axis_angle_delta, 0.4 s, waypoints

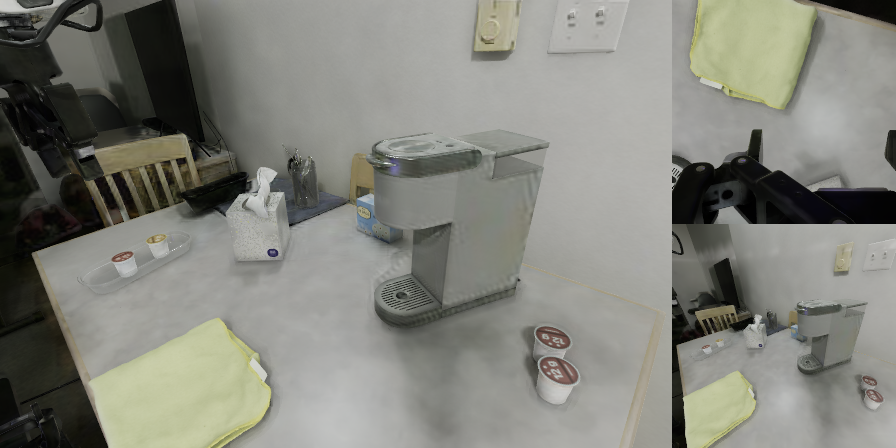R 357 102 315, 7 -10 -99, -18 98 -11, 88. Camera 269 -427 446, 64 61 -46, 66 -75 -6

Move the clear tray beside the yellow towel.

position: 1.1 2.5 -2.2; rotation: 0.89 0.46 0.00 3.6; gripper: 4.5
